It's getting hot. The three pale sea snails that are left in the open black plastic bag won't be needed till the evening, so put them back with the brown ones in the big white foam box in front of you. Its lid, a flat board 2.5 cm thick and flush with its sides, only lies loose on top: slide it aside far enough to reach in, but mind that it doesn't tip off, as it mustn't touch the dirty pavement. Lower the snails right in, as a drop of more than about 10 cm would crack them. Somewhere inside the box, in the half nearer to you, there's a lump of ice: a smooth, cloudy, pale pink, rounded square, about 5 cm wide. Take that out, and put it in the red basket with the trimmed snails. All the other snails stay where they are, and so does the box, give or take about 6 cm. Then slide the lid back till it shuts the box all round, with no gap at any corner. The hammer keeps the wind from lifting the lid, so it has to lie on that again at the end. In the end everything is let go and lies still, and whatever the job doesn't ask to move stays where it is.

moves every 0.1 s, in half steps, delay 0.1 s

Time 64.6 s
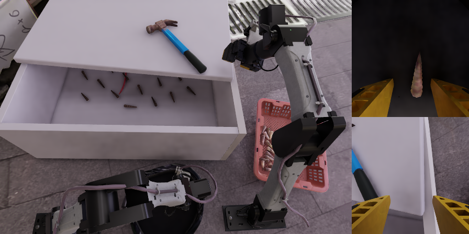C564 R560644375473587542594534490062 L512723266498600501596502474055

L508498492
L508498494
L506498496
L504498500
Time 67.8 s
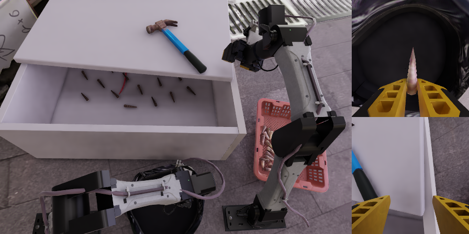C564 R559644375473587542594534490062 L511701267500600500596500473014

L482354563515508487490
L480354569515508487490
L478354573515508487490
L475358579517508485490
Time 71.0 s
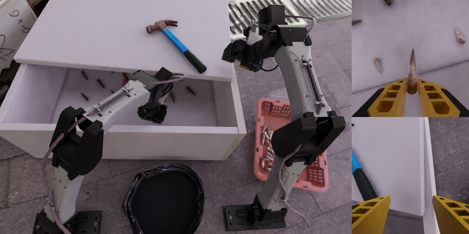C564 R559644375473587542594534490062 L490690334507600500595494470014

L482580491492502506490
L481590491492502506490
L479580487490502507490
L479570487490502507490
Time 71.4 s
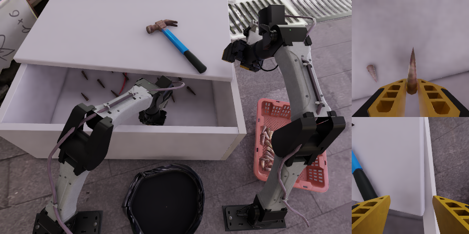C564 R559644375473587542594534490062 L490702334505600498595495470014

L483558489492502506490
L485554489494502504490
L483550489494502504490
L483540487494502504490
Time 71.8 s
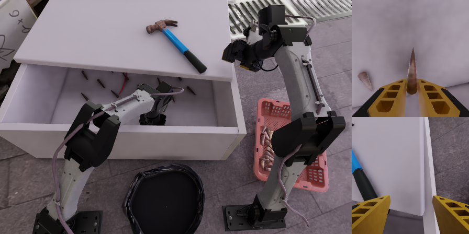C564 R559644375473587542594534490062 L489710334504600496595495470014

L483534489494502504490
L485530489494502504490
L485532489494502504490
L485532489494502504490
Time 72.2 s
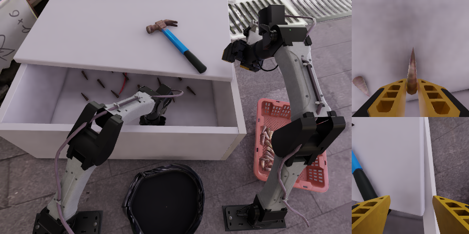C564 R559644375473587542594534490062 L489714334503600495595496470014

L484530491494502504490
L484530491496502504490
L486524493
L486518493
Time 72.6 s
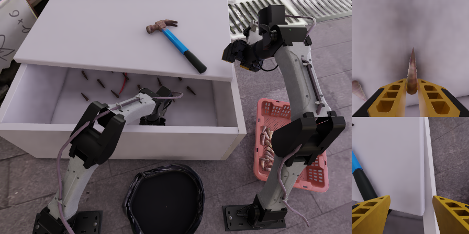C564 R559644375473587542594534490062 L489717334502600494595496470014

L485514489
L485514489
L485514489
L485514489
L486512491
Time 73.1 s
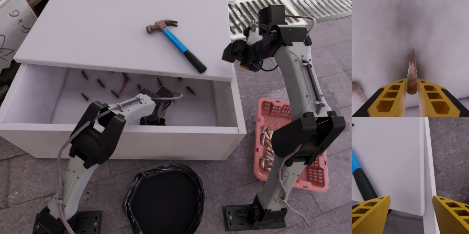C564 R559644375473587542594534490062 L488717333502600493595496470014

L492508496
L496504498
hold
hold
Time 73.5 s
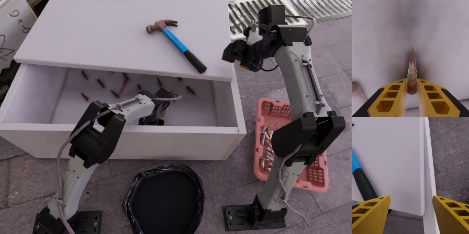C564 R559644375473587542594534490062 L487719333501600492595496469014

hold
hold
L500500502500498500520
L500500500500498500520
L500500500500498500516
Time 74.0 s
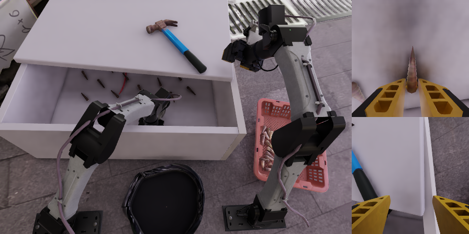C564 R559644375473587542594534490062 L487719332501600492595496469025

hold
hold
hold
L482476507506498498500
L463452512512494497500
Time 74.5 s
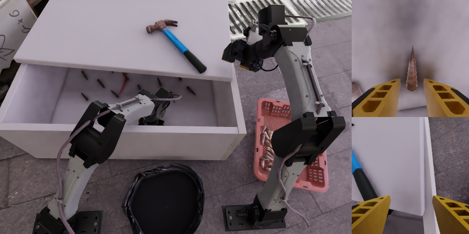C564 R559644375473587542594534490062 L487719332501600492595496469033

L451424517518492493500
L469420524518496493500
L468416530522498493500
L460420528522500493500
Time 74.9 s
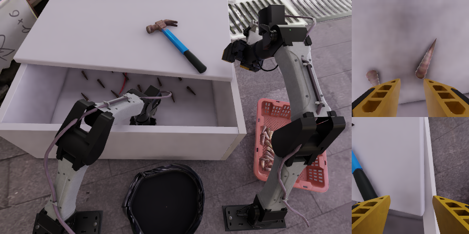C564 R559644375473587542594534490062 L479714333503600496597496474033

L444418525522498493500
L458428528520498493500
L458426526520500493507
L455428523522500493507
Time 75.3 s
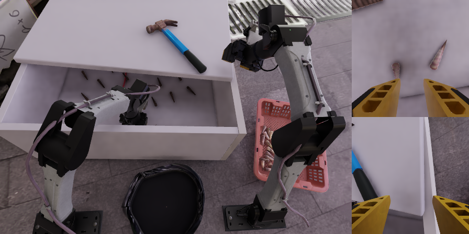C564 R559644375473587542594534490062 L470706336505600504597496478035

L441422523524500493500
L457430524520500495500
L457430522520502495500
L453432521520502495500
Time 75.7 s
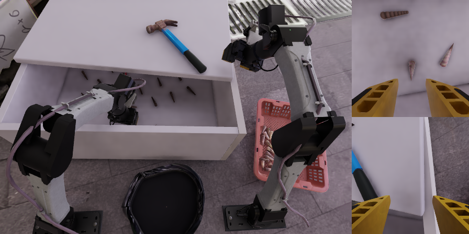C564 R559644375473587542594534490062 L461699339507599512598495480040

L441424523522500495500
L459432522520502495500
L461432522520502493506
L455434521520502493506
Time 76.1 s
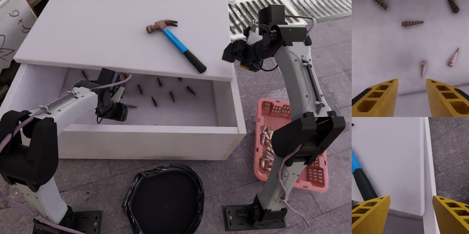C564 R559644375473587542594534490062 L452693341508598520598495483042

L440428525522500493500
L459436522520502495500
L465434522520504493505
L461434522520504493505
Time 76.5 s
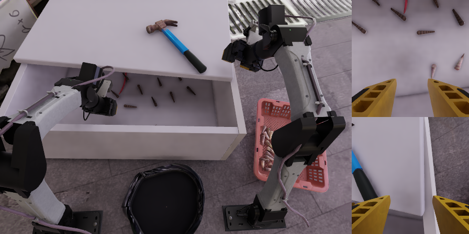C564 R559644375473587542594534490062 L442687345508596527599496486047

L446426527523502491500
L463434524520504493500
L464430528520504493506
L462424536522504493506
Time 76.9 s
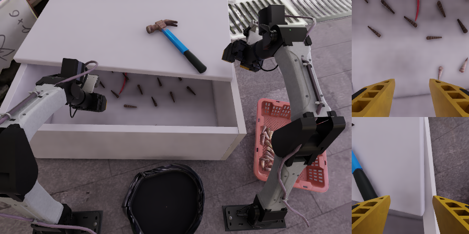C564 R559644375473587542594534490062 L433682347509594532599494489050

L449410545527502492500
L464416538524504493500
L466416536522504493506
L464414536524504493506
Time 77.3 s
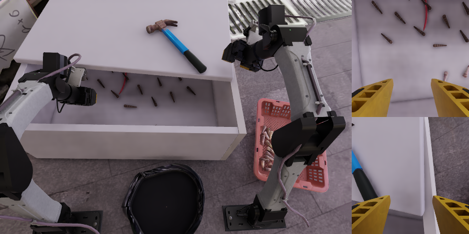C564 R559644375473587542594534490062 L423677351510592538599492492057

L447406545526502494500
L464422534522504495500
L466424536522504495506
L462430536520504495506
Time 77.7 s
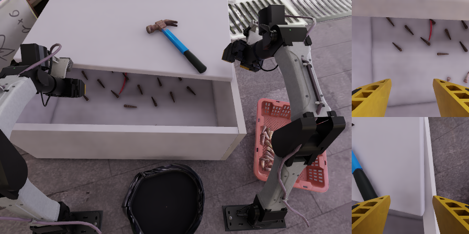C564 R559644375473587542594534490062 L414669356511589545599491494063

L447422543522502493500
L462440532516504495500
L464448532514504495507
L462446536516504493507
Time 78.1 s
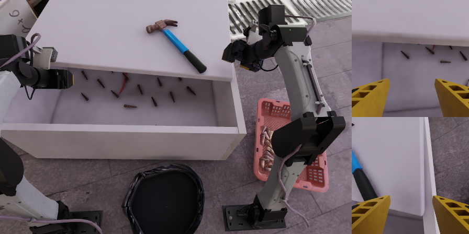C564 R559644375473587542594534490062 L405662360511585552599490496069

L445438543520502493500
L462446532516504495500
L464448534516504495507
L462448540518506493507
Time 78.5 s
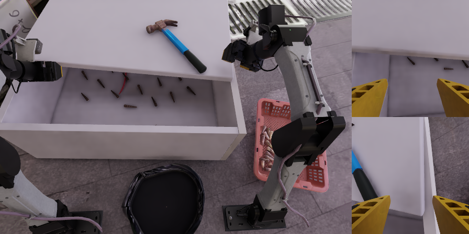C564 R559644375473587542594534490062 L396657365511581557599488499075

L447442545521502491500
L462452532516504493500
L462456534516504493507
L459458542519504491507
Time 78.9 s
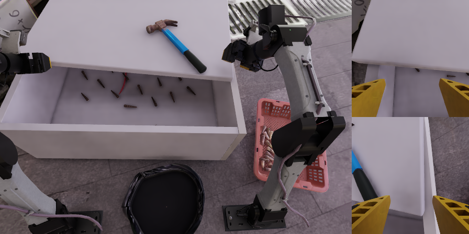C564 R559644375473587542594534490062 L386653371512577562599485500082

L445456549521502489500
L460464534517502491500
R498508498 L462474534517502491507
R496518496 L462480540519502487507
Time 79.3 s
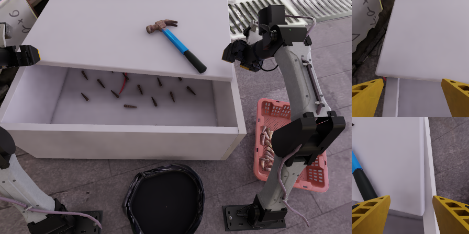C564 R559644375473587542594534490062 L376651377513573567598481502089

R496526496 L453486545521502485500
R497522488 L462488536517502487500
R495514488 L488496529515504491500
R495510488 L510494529512506495500
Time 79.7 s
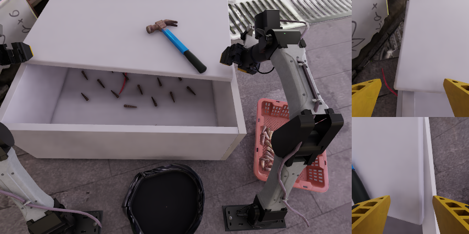C564 R559650376473587540594534489062 L367655382515569571597476503093

R493506486 L521498525510506497500
R497490486 L521506517504504496500
R497484486506500502500 L523516513502504494500
R499482486506500502500 L525516515500506494500
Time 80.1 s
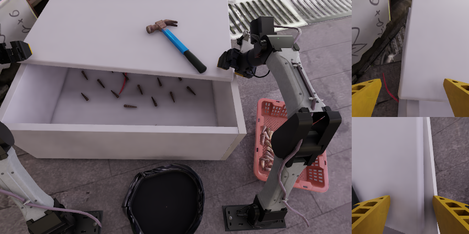C564 R558655375473588539594533489062 L366655384514565575597476502093

R497486486 L527516516500506496500
R497490486 L527514516500506496500
R497494486 L527508516502506498500
R497498486 L525510515502506498500
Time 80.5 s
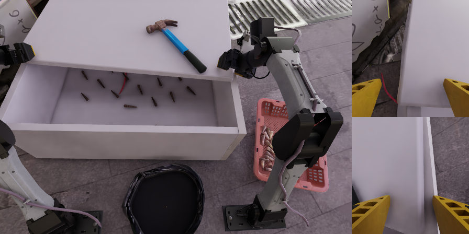C564 R558655375473587541593534489062 L366658386515565574597476502093

R497500486 L523514513502506496500
R497500486 L523512511
R497498486 L523506509
R497498486 L524504507
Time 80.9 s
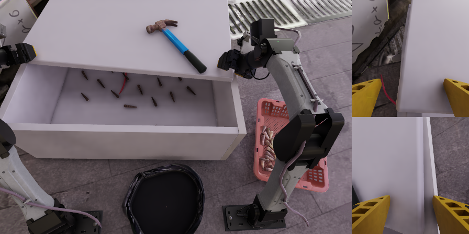C564 R558655375473587542593534489062 L367659387515564575597476502093

R497498486 L524504507
R497498486 L524504507
R497500488 L524504507
R500500494 L522504507
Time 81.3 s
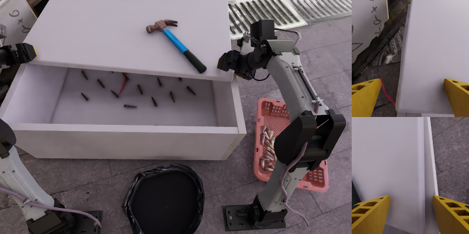C564 R558655374473587542593535489062 L367659387515564575597475502093

L516504505
L508504502
hold
hold
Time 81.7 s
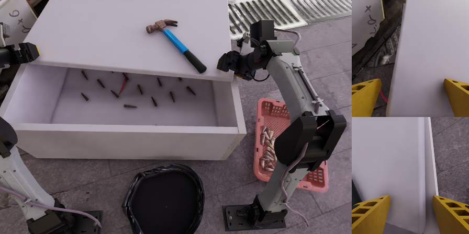C564 R557655374473587541593535489062 L369659388518564575597474500093

hold
R484500501 L518502497
R466500502 L538500496
R448498503 L556500493
R434500506 L573498490494500502500
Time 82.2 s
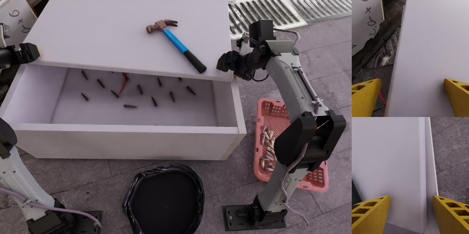C564 R556655373474587542594533489062 L370659388517562576596473500093

R454502493504500502500 L566494476496502502500
R457504475508498506500 L549490457500502502500
R458506461507494510500 L549488447502504500500
R459510454503492512500 L549490445500508498500
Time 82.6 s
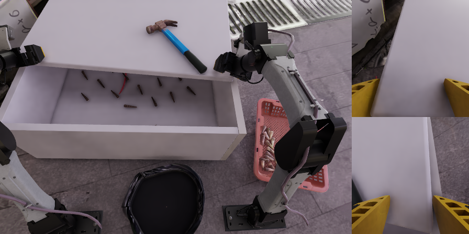C564 R556655372479586547595530487062 L374659385512561579597477503094

R453508455499488514500 L547492451500508496500
R450500467499488516500 L542498462498510496500
R447496473501486516500 L540500466498510494500
R445492475503486516500 L538502470498510494500
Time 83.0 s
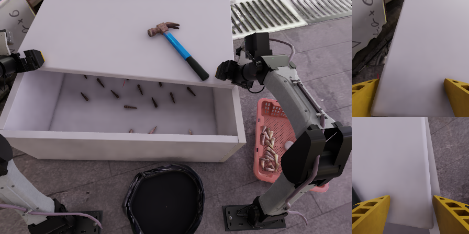C564 R557657367481586548595528486062 L375657380510559580598479503094

R445494473501486516500 L538502468496510494500
R445494473499486516500 L536502468496510494500
R445496475499484518500 L536502468498510494500
R445496475499484518500 L536502468498510494500
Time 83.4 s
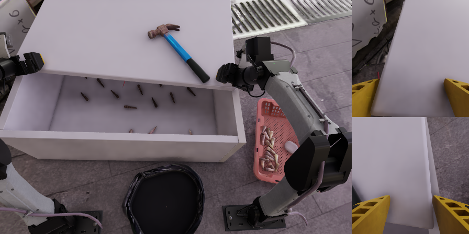C564 R557657365481585549595528487062 L376657377510558581598479503094

R445496479499484518500 L536502474496510494500
R443496485499484518500 L535502480496510494500
R443496489499486518500 L535502484496510494500
R443496489497486518500 L535502484496510494500
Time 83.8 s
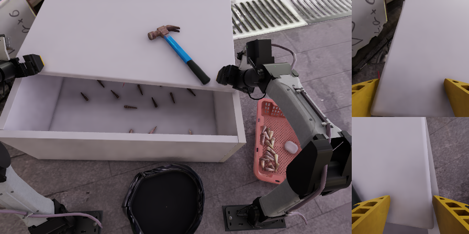C564 R558657363481584550595529487062 L376657375509558581598479503094

R443496489497484518500 L535502484496510494500
R443494489497484518500 L535502484496510494500
R443494489497484518500 L535502484496510494500
R443494489497484518500 L535502484496510494500
R444494463497484518500 L537500454496510494500
R447494439497484518500 L538500424496508494500
R446496427497482518500 L537500412496508494500
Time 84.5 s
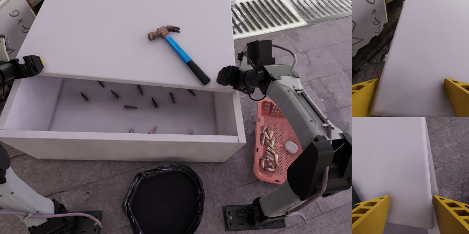C564 R558657361482584550595529487062 L376657372509558581598479504094

R446494425497482518500 L537500410498508494500
R446494425497482518500 L537500408498510494500
R446494429497482518500 L539498412498510494500
R446494427497480518500 L539498410498510494500
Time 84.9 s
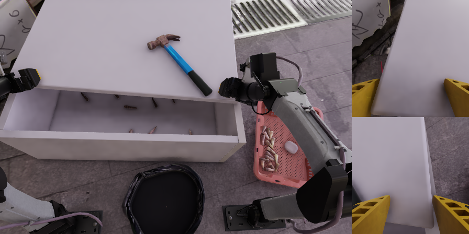C564 R559657350481585550595528488062 L377657359507558581598479506094

R448492425497480520500 L539496408498510494500
R448492427497480520500 L541496412498510494500
R448492425497480520500 L541496412500512494500
R448492423497480520500 L541494408500512494500
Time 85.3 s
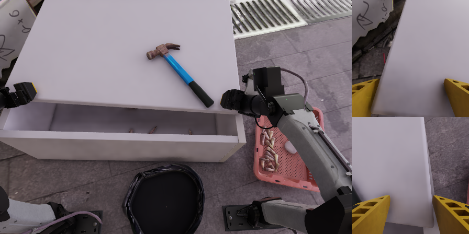C564 R559657339481585550596528489062 L377657345506559580597479508094

R448492427497480520500 L541494412502512494500
R448492427497482520500 L541492414502512494500
R450492429497482522500 L543492416502512494500
R450490431497482522500 L543492420504512494500
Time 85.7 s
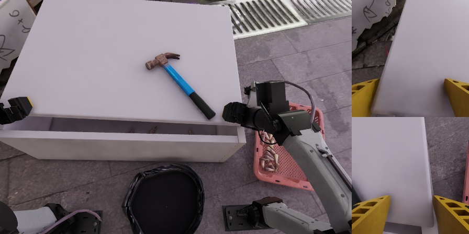C564 R560657328481585550596527491062 L378657332504560580597479510094

R451490451497482522500 L543492444504514494500
R450490459497482522500 L543492454504514492500
R450490463497482522500 L541492458506514492500
R448490461497482522500 L541492456506512494500
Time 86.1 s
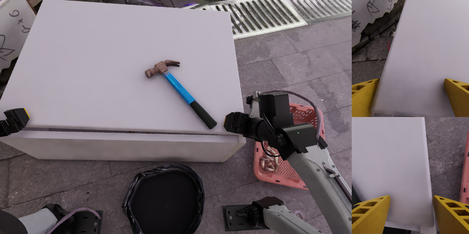C564 R560657320481585550596526492062 L378656323504561579597479511094

R450490465497484522500 L540492462506512494500
R450490471495484522500 L540492468504512492500
R449490473495484524500 L540490472504512492500
R449490477497484524500 L539490476506512492500
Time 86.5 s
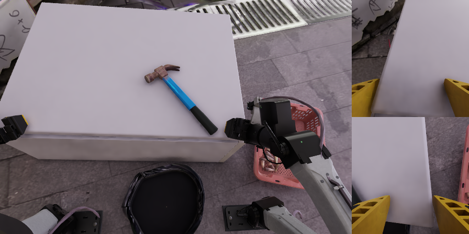C564 R560657316481585549596526493062 L378657317504561579597480511094

R449490477497484524500 L539490476506512492500
R449490475495484524500 L539490476506512492500
R449490477495484524500 L539490478506512492500
R449490483495484524500 L539490486506512492500
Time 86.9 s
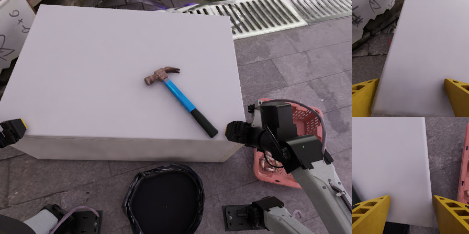C564 R560657313481585550596526493062 L379656314504561579597480511094

R449490487495484524500 L539490490506512494500
R449490489495484524500 L539490492506510492500
R449490489495484524500 L538490494506510492500
R448490491495484524500 L538490494506510492500
R448490491495484524500 L538490494506510492500
R448490491495484524500 L538490494506510492500
R448490491495484524500 L538490494506510492500
R468490494495484524500 L514494499506512492500
R490492499495486524500 L488498503506512492500
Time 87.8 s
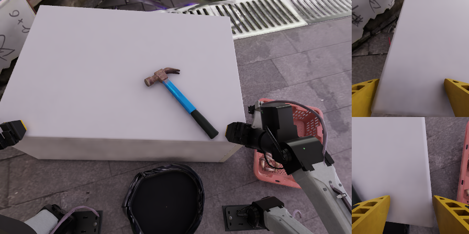C564 R560657313480585549596526493062 L379657314504561579597480510094

R506484498497486522500 L472490502506510494500
R518478499497486518500 L458482502506506498500
R518444507503490512500 L460450498504504506500
R511412513508490506500 L458418496503500514500
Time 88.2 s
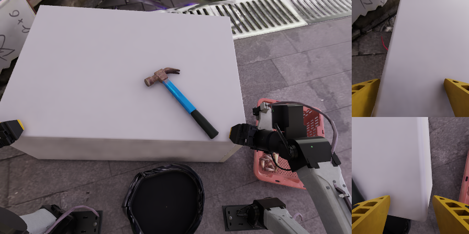C564 R563657310472586543594534494062 L377658314515559579595469505094

R501376524512492505500 L468378498507500518500
R498364528512496505500 L474356500509500521500
R498402528512498505500 L478392499509498519500
R500442526510500505500 L482434499507498516500
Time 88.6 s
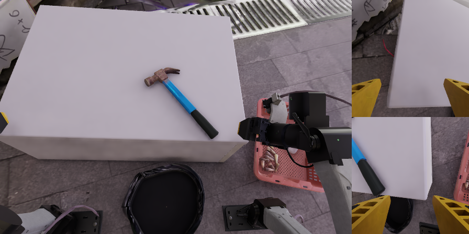C564 R564641310470585543594535498062 L374644315515560578595470504094

R501474518 L488468493503498510500
R503480518 L488470493503498510500
R501476520506500504500 L488468495505498512500
R501476520506500504500 L488468493505498512500
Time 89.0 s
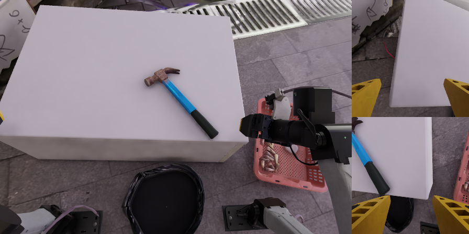C564 R564639310469584544594535499062 L374641315515560579596471504094

R501482514506500502500 L492474494503498510500
R500490508 L496478496504498508500
R500494506 L500484496504500506500
R500496506 L500490498
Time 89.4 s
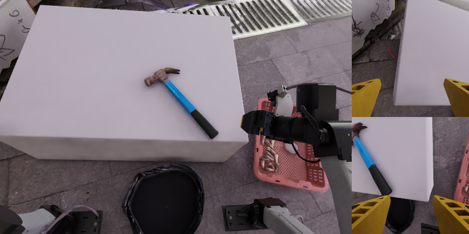C564 R564637312468583545593536499062 L373638314512559580597475504094

R500498504 L500496500
hold
hold
hold
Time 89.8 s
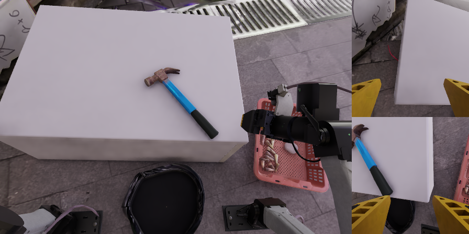C564 R564636312468583546593536500062 L372638314511559580597476504094

hold
hold
hold
hold
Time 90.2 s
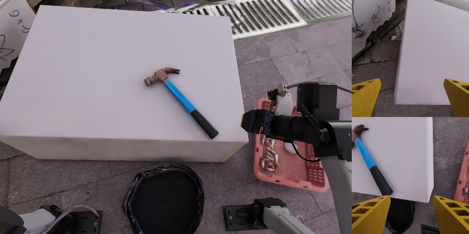C564 R564636313468583546593536500062 L372638314511559580597476504094

hold
hold
hold
hold
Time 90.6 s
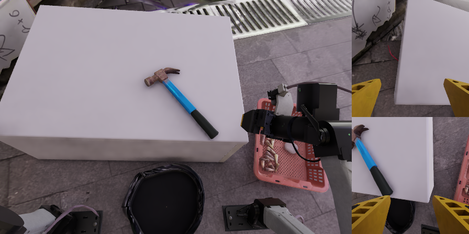C564 R564636313468583546593536500062 L372637314511559580597476504094

hold
hold
hold
hold
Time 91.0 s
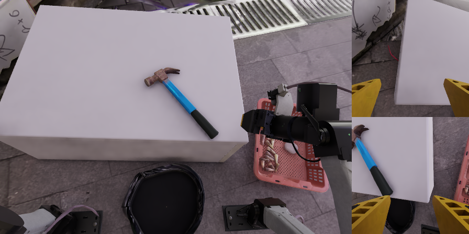C564 R564636313468583546593536500062 L372637314511559580597476504094

done
